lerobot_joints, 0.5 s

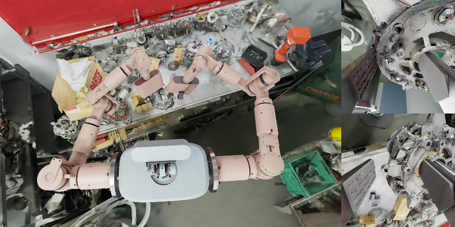R joints -5 81 20 -71 91 91 -123, 427 -65 263, -5 34 -94, -8 94 34, 57. L joints 1 107 -23 -42 -94 104 -95, 415 37 251, -31 -19 -93, 55 -83 -1, 51. Camera -29 -20 1253, 34 -2 -94, -6 -100 0
{"right_j1.pos": -5.2, "right_j2.pos": 81.2, "right_j3.pos": 19.9, "right_j4.pos": -71.5, "right_j5.pos": 90.7, "right_j6.pos": 90.5, "right_j7.pos": -123.1, "right_grip.pos": 69, "left_j1.pos": 1.1, "left_j2.pos": 106.9, "left_j3.pos": -22.5, "left_j4.pos": -41.8, "left_j5.pos": -94.0, "left_j6.pos": 103.8, "left_j7.pos": -95.2, "left_grip.pos": 62}

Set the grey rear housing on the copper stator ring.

{"right_j1.pos": 1.5, "right_j2.pos": 80.5, "right_j3.pos": 23.7, "right_j4.pos": -69.3, "right_j5.pos": 95.3, "right_j6.pos": 96.8, "right_j7.pos": -123.2, "right_grip.pos": 100, "left_j1.pos": -4.6, "left_j2.pos": 106.8, "left_j3.pos": -20.0, "left_j4.pos": -39.6, "left_j5.pos": -100.3, "left_j6.pos": 104.9, "left_j7.pos": -95.2, "left_grip.pos": 13}
